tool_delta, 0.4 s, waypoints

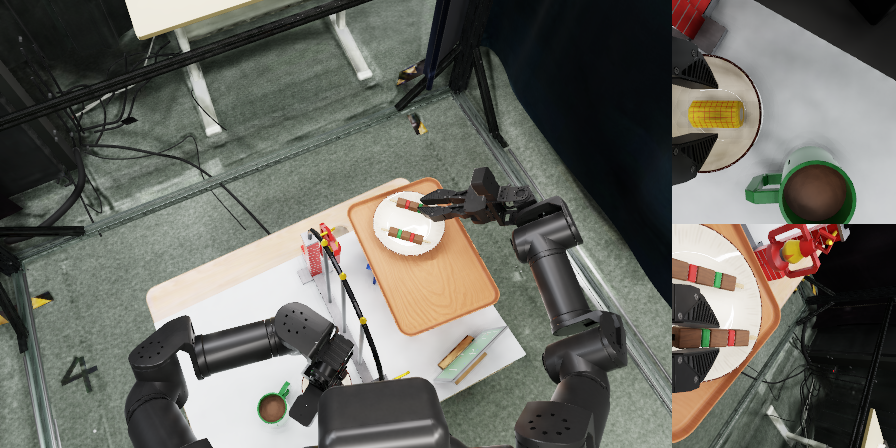R 195 1189 625, -78 57 26, 31 0 95, 20. L -48 1286 211, 0 100 -1, -83 1 55, 43. Camera 1359, -2 90 44, 100 2 0

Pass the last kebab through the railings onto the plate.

R497500502500500500480 L499502505499499500501
